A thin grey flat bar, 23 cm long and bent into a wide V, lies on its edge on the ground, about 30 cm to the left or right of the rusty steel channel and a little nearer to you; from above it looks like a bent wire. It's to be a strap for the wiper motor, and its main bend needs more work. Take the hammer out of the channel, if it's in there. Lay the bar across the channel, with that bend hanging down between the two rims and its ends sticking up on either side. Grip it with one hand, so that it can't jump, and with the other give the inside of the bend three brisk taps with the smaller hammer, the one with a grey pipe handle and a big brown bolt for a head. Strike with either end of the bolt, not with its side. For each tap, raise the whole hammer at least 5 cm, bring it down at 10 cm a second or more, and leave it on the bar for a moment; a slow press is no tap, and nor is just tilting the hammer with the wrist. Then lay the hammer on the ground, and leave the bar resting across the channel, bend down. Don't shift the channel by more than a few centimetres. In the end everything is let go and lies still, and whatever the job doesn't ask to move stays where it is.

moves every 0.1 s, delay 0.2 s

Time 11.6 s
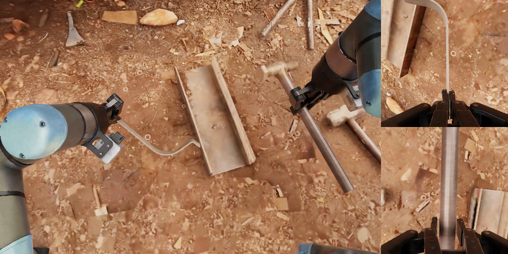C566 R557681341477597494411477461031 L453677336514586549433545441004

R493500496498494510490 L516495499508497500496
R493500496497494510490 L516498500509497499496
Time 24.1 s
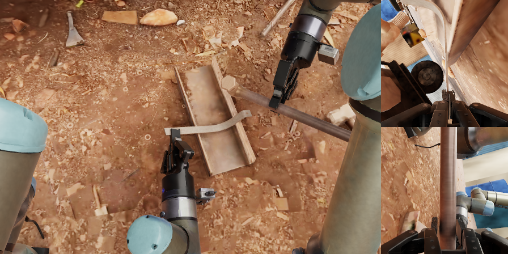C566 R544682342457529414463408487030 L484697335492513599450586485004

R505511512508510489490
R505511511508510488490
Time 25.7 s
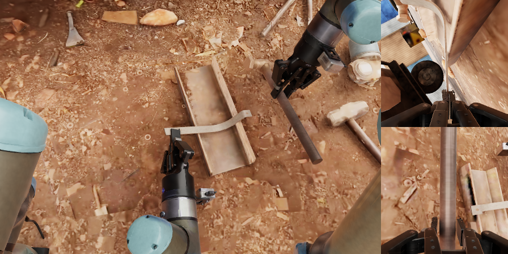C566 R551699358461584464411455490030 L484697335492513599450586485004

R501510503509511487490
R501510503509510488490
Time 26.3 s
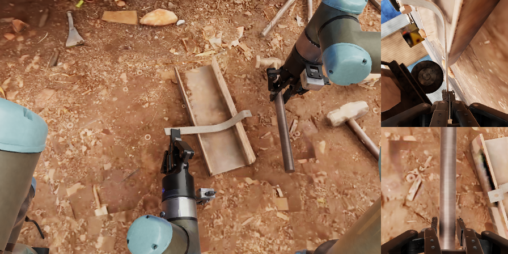C566 R552705360478596486403478504030 L484697335492513599450586485004

R501506502504505494490
R501506501503504495490
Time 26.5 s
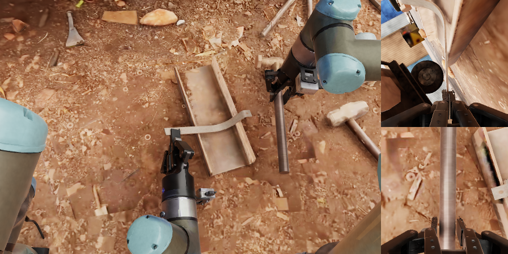C566 R552706361483598491402484508030 L484697335492513599450586485004

R501505502502503497490
R500506501502502498490
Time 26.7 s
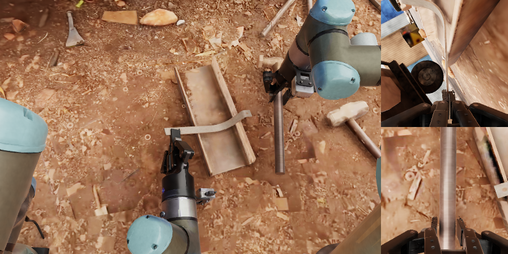C566 R552707361486599493401487510030 L484697335492513599450586485004

R500505501502501498490
R500505500502501498490
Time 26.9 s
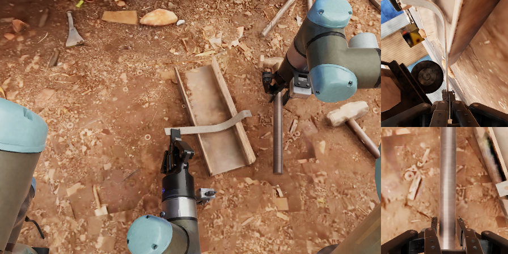C566 R553708361488599495401488512030 L484697335492513599450586485004

R500505501
R500505501501501499490
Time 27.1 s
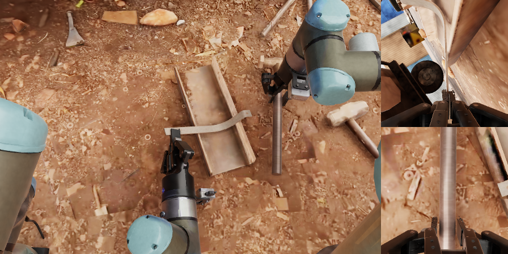C566 R552709361489599496401490513030 L484697335492513599450586485004

R500504501
R500503500
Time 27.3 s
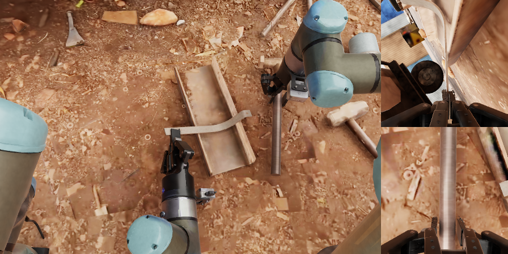C566 R553710361490599497401490513030 L484697335492513599450586485004

R500503500
R500503500
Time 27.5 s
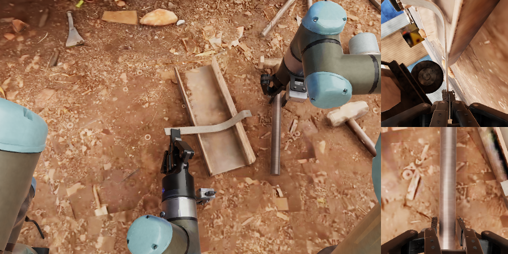C566 R553710361490599497401491513030 L484697335492513599450586485004

R500503501
R500503500
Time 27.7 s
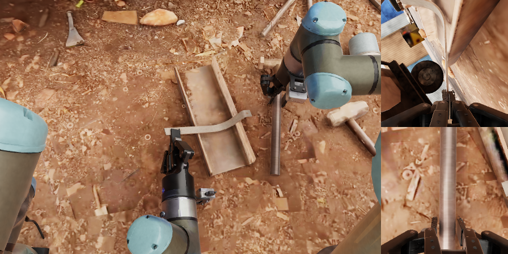C566 R553711361490599497401491513030 L484697335492513599450586485004

R500503501
R500503501
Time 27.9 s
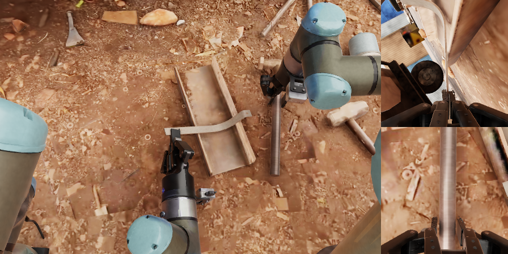C566 R553711361490599497401491513030 L484697335492513599450586485004

R500503501
R500503501
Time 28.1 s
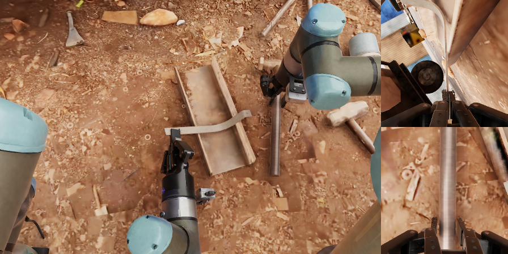C566 R553712361490599497401491513030 L484697335492513599450586485004

R500503500
R500503500
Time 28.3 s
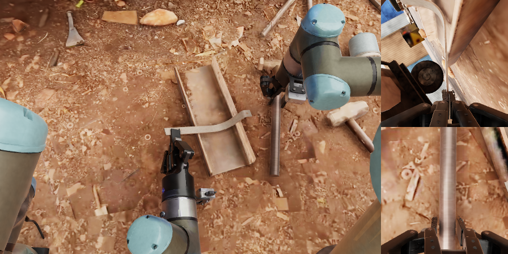C566 R553712361490599497401491513030 L484697335492513599450586485004

R500503500
R500503501
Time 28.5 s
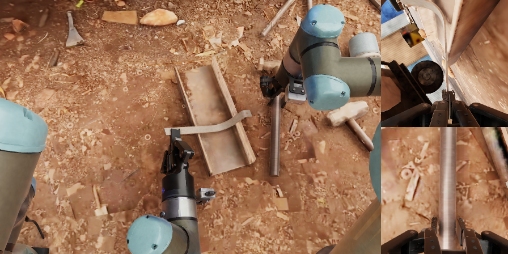C566 R553713361490599497401491513030 L484697335492513599450586485004

R500503500
hold
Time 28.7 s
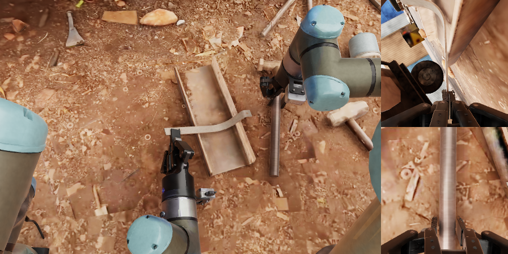C566 R553713361490599497401491513030 L484697335492513599450586485004

hold
hold
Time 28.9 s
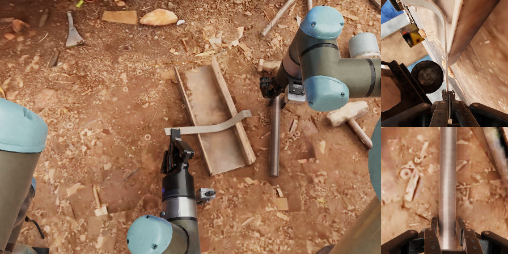C566 R553713361490599497401491513030 L484697335492513599450586485004

hold
R500500501500500500531 L501500499501500500526
R500499501500500500531 L501499499501500500526
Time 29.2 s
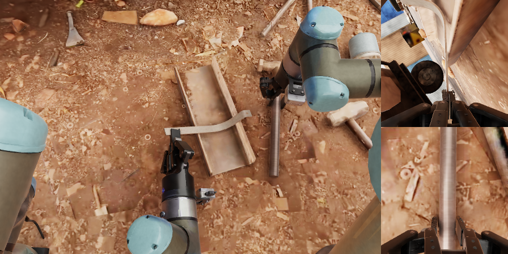C566 R553714361490599497401491513030 L484697335492513599450586485004

R500497501500500500531 L500498498500500500526
R500495500500500500522 L498498498500500500515
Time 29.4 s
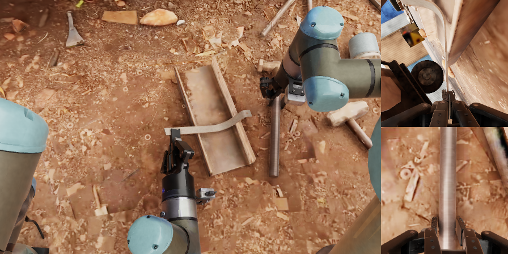C566 R553714361490599497401491513035 L484697335492512599451586485009

R500484500500500500510 L491492489
R500474500 L485486482
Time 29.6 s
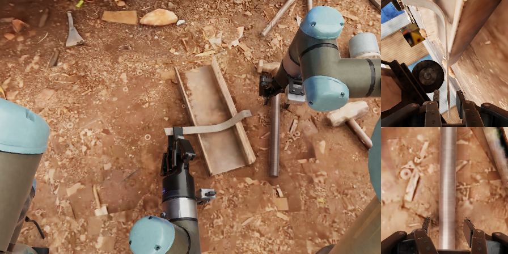C566 R553713361490599497401491513057 L484697334492512599451586485028

R500465501 L479474474
R500463501 L477467473
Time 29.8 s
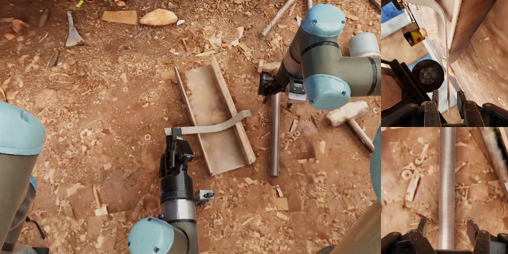C566 R553709361490599497401491513061 L481695331492512599451586485029

R500476501 L485475482
R500489501 L494490493
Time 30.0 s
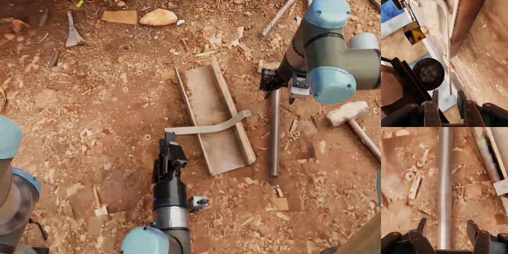C566 R553703361490599497401491513061 L477689326492512599450586485029

hold
hold
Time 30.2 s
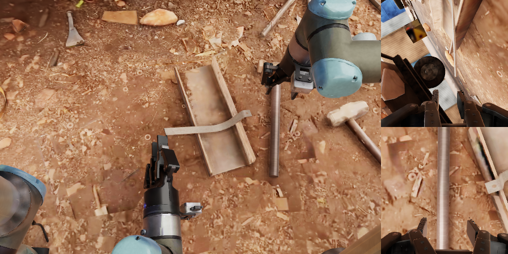C566 R553700361490599497401491513061 L476686325492512599451586485029

hold
hold
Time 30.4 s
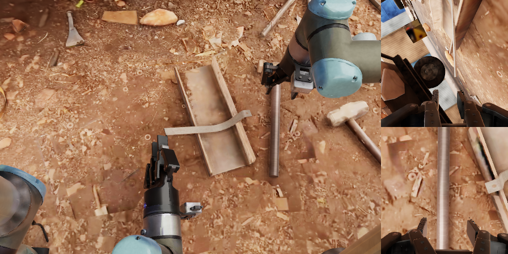C566 R553700361490599497401491513061 L476686325492512599451586485029

hold
hold
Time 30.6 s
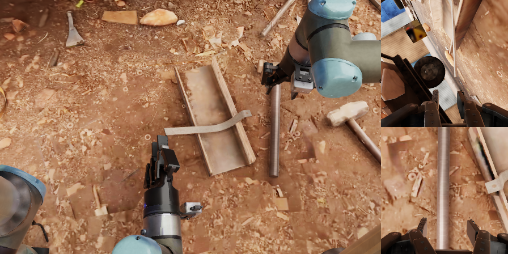C566 R553700361490599497401491513061 L476686325492512599451586485029

hold
hold
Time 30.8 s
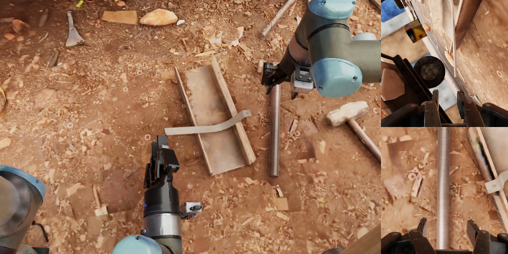C566 R553700361490599497401491513061 L476686325492512599451586485029

hold
hold
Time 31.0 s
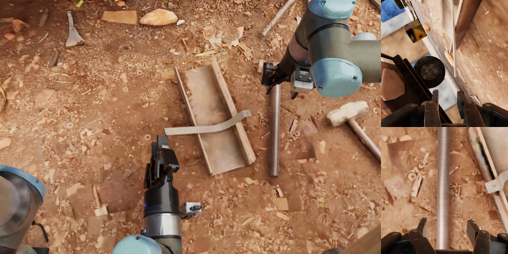C566 R553700361490599497401491513061 L476686325492512599451586485029

hold
hold
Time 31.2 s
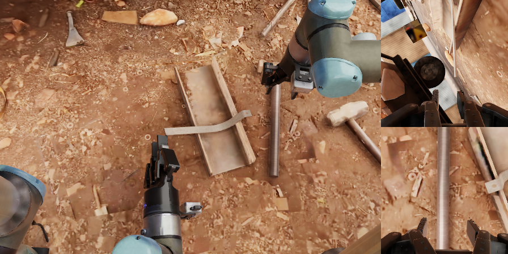C566 R553700361490599497401491513061 L476686325492512599451586485029

hold
hold
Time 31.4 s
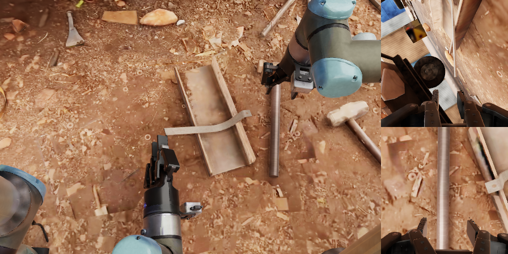C566 R553700361490599497401491513061 L476686325492512599451586485029

done
